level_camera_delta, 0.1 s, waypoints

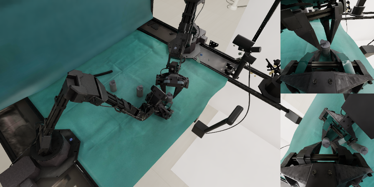R 143 718 527, -5 94 -35, -99 0 14, 34. L 141 753 525, 71 35 61, 65 0 -76, 33. Camera 775, 0 80 60, 100 0 0

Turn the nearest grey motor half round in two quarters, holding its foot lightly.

R499498500500473499489 L502484502501501497498
